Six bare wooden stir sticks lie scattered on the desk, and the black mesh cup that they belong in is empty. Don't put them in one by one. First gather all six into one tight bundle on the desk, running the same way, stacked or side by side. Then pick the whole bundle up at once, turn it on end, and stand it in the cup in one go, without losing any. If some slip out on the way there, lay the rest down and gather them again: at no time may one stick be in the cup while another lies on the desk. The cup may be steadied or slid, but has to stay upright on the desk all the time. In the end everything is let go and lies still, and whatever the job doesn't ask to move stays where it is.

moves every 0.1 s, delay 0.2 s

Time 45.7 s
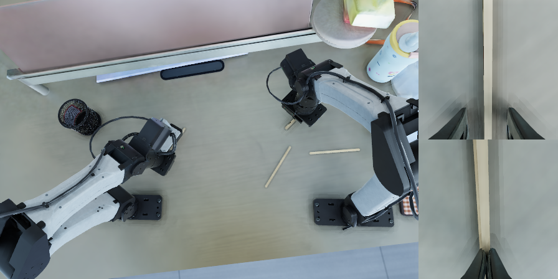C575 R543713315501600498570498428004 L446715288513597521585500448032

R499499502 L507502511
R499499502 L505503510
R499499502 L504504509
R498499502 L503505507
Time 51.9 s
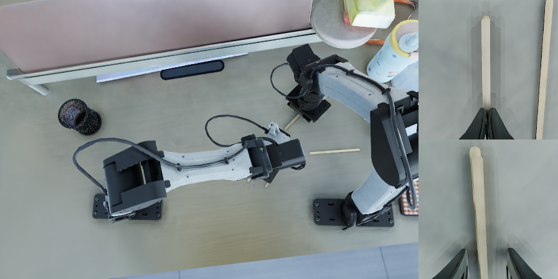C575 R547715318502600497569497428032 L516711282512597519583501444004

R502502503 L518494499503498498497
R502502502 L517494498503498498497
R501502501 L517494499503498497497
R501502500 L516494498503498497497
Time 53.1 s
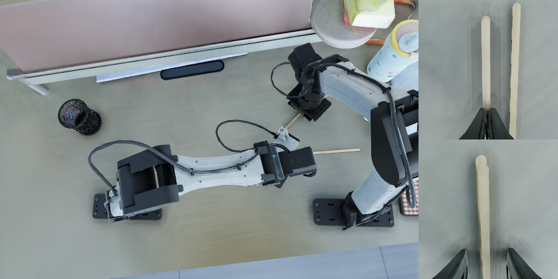C575 R547715319501600498570498429032 L522712279513597520583501445004

R500502498 L502499501
R501502498
R501502498
R501502498
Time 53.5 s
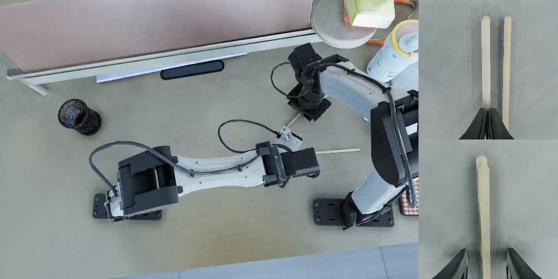C575 R547715319501600498570498429032 L523710280514596523584501445004

R501502498
R501502498
R501502498500500500468
R501502498500500500468
R502501494498500499489
R503501493
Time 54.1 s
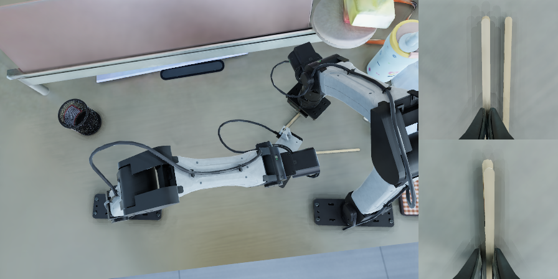C575 R547715320500600500570500429008 L523711280514596523584501445004

R503501494
R502501495
R502491495 L502500499
R502482495 L504500498
R503467497500503500496 L506501498
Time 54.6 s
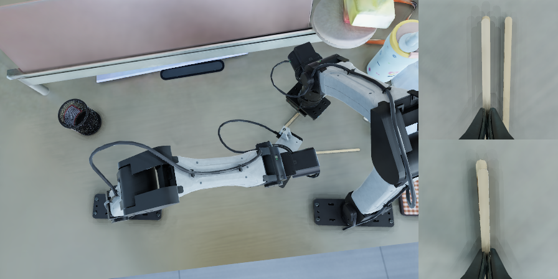C575 R547715320500600499570499429004 L523711280514596523584501445004

R502454503504506502496 L506501497
R498450514510507504496 L504501498
R502455515513514504496 L504501498
R509465506511520503496 L505502498
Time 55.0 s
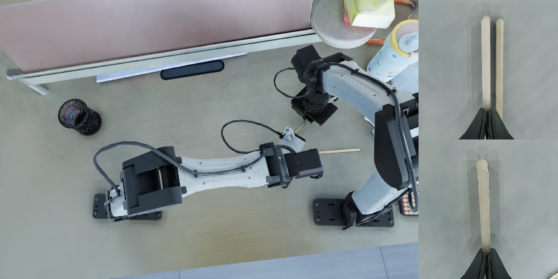C575 R551711312504599488568489428005 L525711279514596523583501445004

R515474497508525502496 L504503498
R519482490506528501496 L503503498
R520491487505529501496 L502503499
R520496487505529501496 L503503499
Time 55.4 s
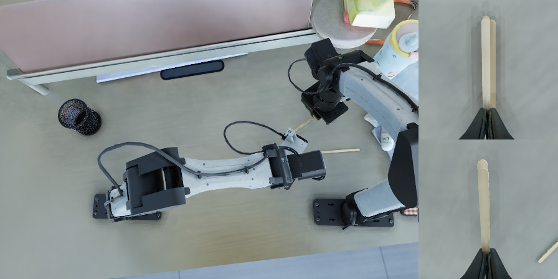C575 R555704311502600494554494416005 L526711279514597522583501445004

R519501488506529501496 L502503499
R519504491507529501496 L501503499
R514504488507523501496 L501503500
R509502488506517501496 L501502500
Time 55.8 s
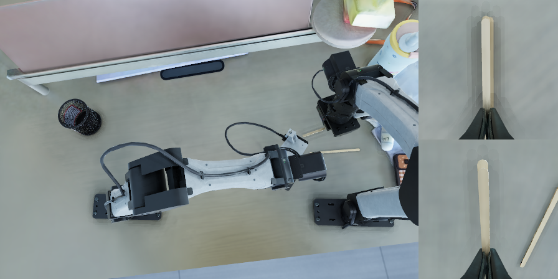C575 R563706303502600492528492404005 L527713278513597522583502445004

R505499490506512501496 L501502500
R503497496507510501496 L501502500
R501496498507507501496 L501502500
R500495500507504501496 L501502500
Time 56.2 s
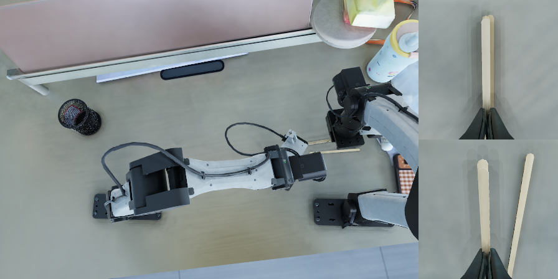C575 R567710296501600492511492401005 L527713278512597522583502445004

R499494501506503501496 L501502500
R499494503506502501496 L501502500
R498494504507502501496 L500502500
R498494503507502501496 L499503500
